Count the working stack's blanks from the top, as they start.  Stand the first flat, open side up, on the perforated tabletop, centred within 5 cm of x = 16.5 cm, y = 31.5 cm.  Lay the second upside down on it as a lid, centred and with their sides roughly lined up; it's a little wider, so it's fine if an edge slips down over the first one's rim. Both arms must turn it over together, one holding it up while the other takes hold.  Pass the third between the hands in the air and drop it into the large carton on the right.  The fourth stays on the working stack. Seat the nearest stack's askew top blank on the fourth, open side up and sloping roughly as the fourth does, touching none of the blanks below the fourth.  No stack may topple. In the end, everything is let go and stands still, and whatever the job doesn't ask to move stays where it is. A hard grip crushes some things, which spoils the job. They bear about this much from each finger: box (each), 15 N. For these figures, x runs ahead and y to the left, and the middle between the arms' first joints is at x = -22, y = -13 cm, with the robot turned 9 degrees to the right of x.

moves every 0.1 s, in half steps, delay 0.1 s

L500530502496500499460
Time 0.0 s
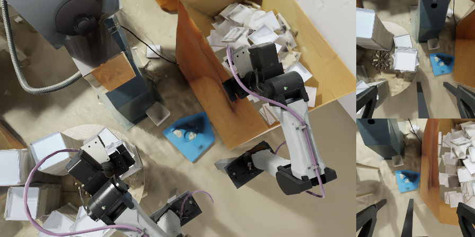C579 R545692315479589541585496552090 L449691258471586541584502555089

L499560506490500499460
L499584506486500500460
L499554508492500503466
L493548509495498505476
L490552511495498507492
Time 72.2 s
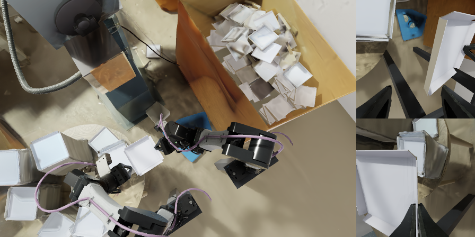C579 R476759266429568485557570543002 L450747246530590530575458552056

hold
hold
hold
hold
R522500519500506498500 L489502492491494505460
R545500539500510498500 L480502483485490508460
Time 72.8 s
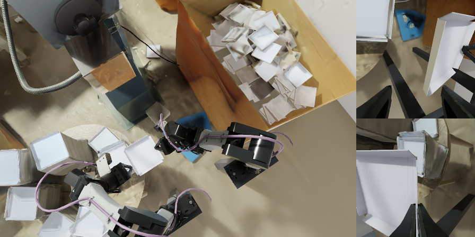C579 R476759266429568485558570543002 L450746246530590531575458551047

R565498555501514496500 L471502476478484513479
R549498543501510496500 L473502478480486513500
R547500537501506496500 L467502473478484515500
R553502538501506496500 L464504471475484517500
R571506544499508494500 L458504466473482519500
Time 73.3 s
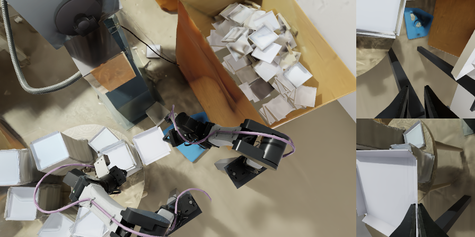C579 R486758275428569492563569537002 L448747244525594525573465559017

R554504534501506494500 L463504473477484517500
R550504529499504494500 L462502470475482517500
R556504532499504494500 L460502468473482519500
R571506542497508494500 L456502466471480520500
R556506530499504494500 L464502471477484517500
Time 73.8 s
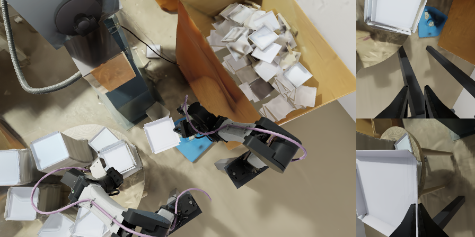C579 R497758286430571500568567531002 L444747241517597515570478568017

R553508525497502494500 L462502470475482519500
R557508526497502494500 L460504468475482519500
R569506538497506494500 L454504465473480522500
R553504525497502495500 L461504472477484519500
R550504521497500495500 L459504472475482519500
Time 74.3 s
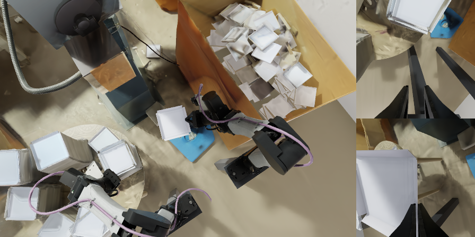C579 R509758296432573508573564524002 L439748237509600504565491575017

R553504525497502495500 L458506470473482519500
R563500541497506495500 L454508465471480520500
R544496534 L462512470475482517500
R542494534500500498500 L464516469473482517500
R546496535498502498500 L460520466472482516500
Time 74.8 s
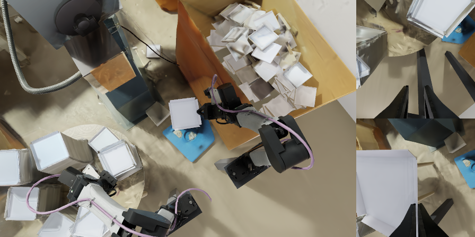C579 R520759304436576512577562518002 L435749234500600495559504581017

R561500543496506497500 L457522464469480518500
R544502532 L462518468473482517500
R543504528494502497500 L460518468473482519500
R548504529494502497500 L458518466473482520500
R559504540494506497500 L457522462469480520500
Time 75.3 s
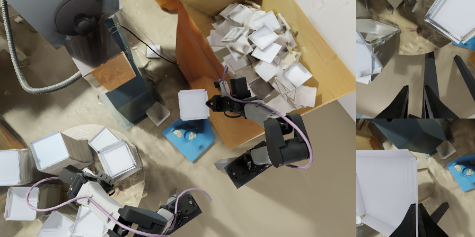C579 R530758314439577518579560513002 L431751230495598483552517584017

R546504531494504499500 L462518467473482517500
R543506528494502499500 L462520467472482516500
R547506529492504499500 L458520466471482520500
R559506540494508499500 L455524461469480522500
R544504530494506499500 L462518467473482519500
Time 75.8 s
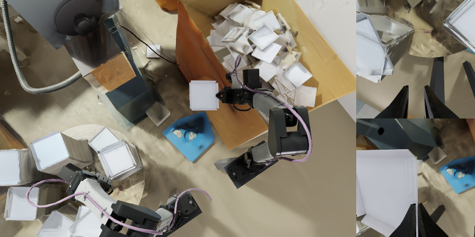C579 R541759323443579524582557506002 L426755227491595471543530585017

R545506528494504499500 L462518467473482520500
R548510531492506499500 L459518464471482522500
R563512541492508499500 L455522461468480524500
R548510529494506499500 L462518467473484519500
R547512527494506499500 L461516464471482520500
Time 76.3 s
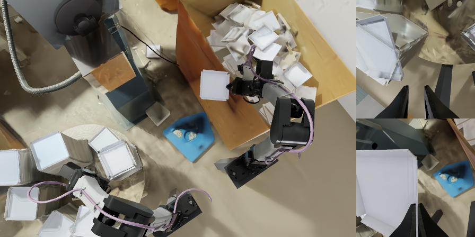C579 R553759333447580529583556499002 L422760223487590459534543584017

R551514527492506499500 L459514462471482522500
R563518539492510497500 L457520458466480524500
R552514529494508497500 L467516463471482520500
R551516527494508497500 L474508468477488517500
R555520528492508497500 L479500475484492514500
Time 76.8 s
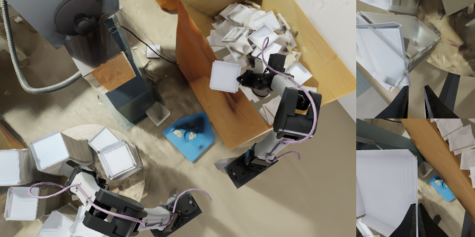C579 R564760342451581533584554493002 L417764220485584448524554581017

R567526538492512497500 L483498477486494512500
R555522528492510497500 L485498480486494510500
R553524524492508497500 L487500480487494508500
R555526526492508499500 L488500482489496507500
R568530534492510497500 L494502487492498503500
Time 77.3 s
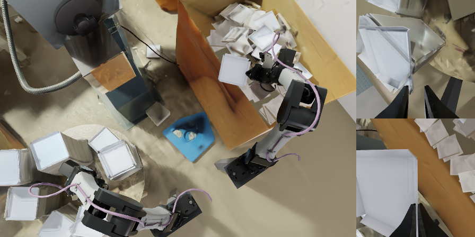C579 R575762349456582537585552487002 L416764219483581445520558579017

R557526524492510499500 L495500493
R556526522492510499500 L499500496
R555530524492510499500
R566534533492512499500
R554530522492510499500
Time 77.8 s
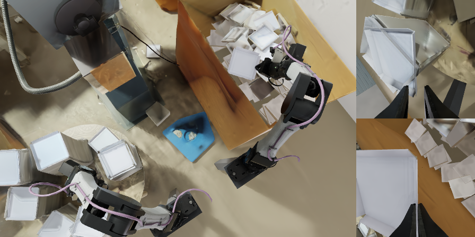C579 R587765358461583541584550480002 L415764217482579442519561577017

R554530520492510499500
R556532522492510499500
R570536534492512499500
R556534522492512501500
R530526504490508503500
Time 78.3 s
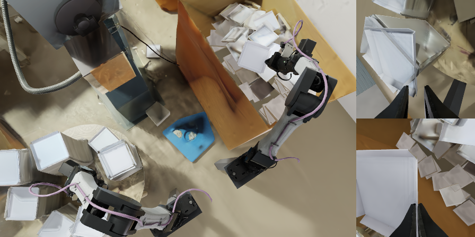C579 R599768366467583545584547474002 L415764217482579442519561577017

R504522488489502505500
R497520490489500505539
R497518492491500505539
R497518494491500505521
R495518491492500503500
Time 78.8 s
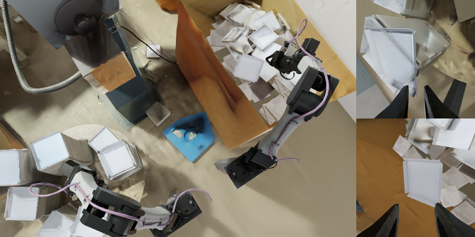C579 R602769367468584544584547472040 L415764217482579442519561577017

R495514491494500503500
R499506496
hold
hold
R491478495
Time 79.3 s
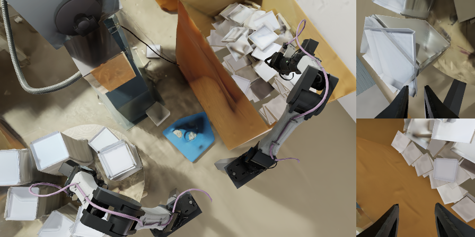C579 R602771366467585541583547470040 L415764217482579442519561577017

R484464488
R480452481
R484450486
R485446492
R483452494
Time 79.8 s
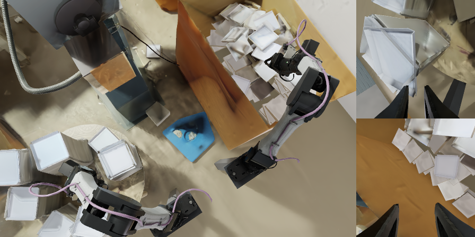C579 R601768363466585540583547469040 L415764217482579442519561577017

R479456489
R481458489
R483460492
R485462492
R483464490
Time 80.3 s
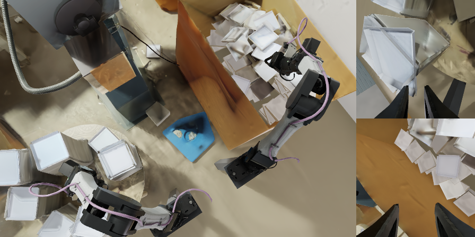C579 R599763362467585541583547469040 L415764217482579442519561577017

R483462490
R487468492
R489472494
R490478497
R490480497
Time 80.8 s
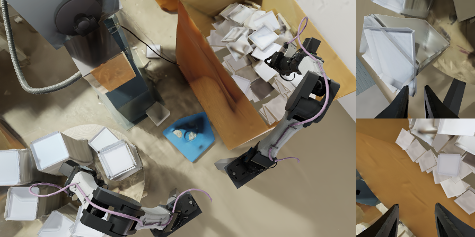C579 R598761361466585540583547469040 L415764217482579442519561577017

R492478499
R492478499
R492480499
R496488499
hold
hold
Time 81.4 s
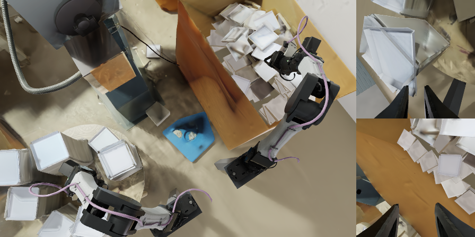C579 R597758361467585541583547470040 L415764217482579442519561577017

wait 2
L496516485506498503500
L492530469511496506500
L492536469511496506500
L491532479509500507500
L484524496507504509500
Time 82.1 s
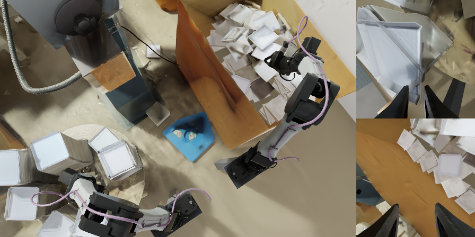C579 R597758361467585541583547470040 L415768212485581444516558580017

L486524500505504507500
L489526494503502505500
L493530491
L499528492
L503520496
